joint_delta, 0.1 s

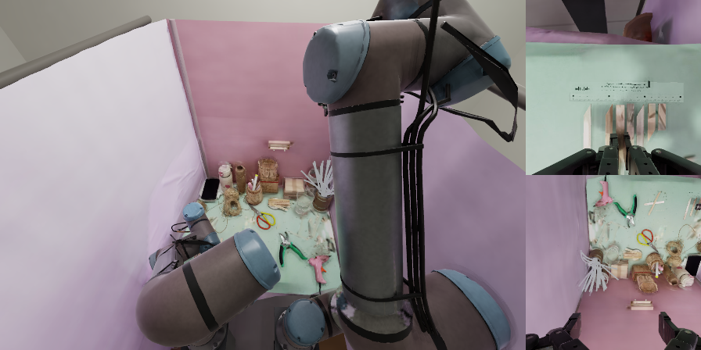R joints -73 -77 -48 -120 81 18, 370 -237 720, 46 -2 -89, 3 100 -1, 88. L joints -55 -79 -149 -43 90 40, 306 223 39, 0 -1 -100, 8 100 -1, 9. Camera -127 -34 987, 70 0 -71, 2 -100 1

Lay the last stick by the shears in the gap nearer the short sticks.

R500500500500500500501 L499476493531500500491
